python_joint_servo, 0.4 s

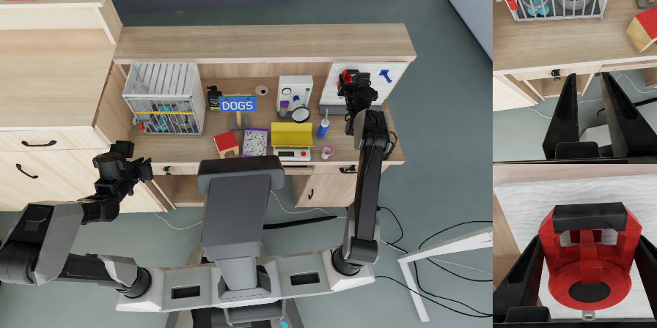R joints -15 149 -92 -65 9 4, 631 -477 213, 99 -11 0, -11 -99 -5, 66. L joints -11 81 -21 -33 0 0, 315 266 265, 82 -18 -55, -19 -98 4, 19. Camera -109 -16 997, 46 -3 -89, -10 -100 -2
right.servo_j([-0.258, 2.606, -1.605, -1.142, 0.165, 0.072])
right.gripper.move(0.066)
left.servo_j([-0.194, 1.406, -0.369, -0.577, 0.000, 0.001])
left.gripper.move(0.019)

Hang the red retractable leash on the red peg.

right.servo_j([-0.254, 2.656, -1.688, -1.102, 0.162, 0.069])
right.gripper.move(0.025)
left.gripper.move(0.020)
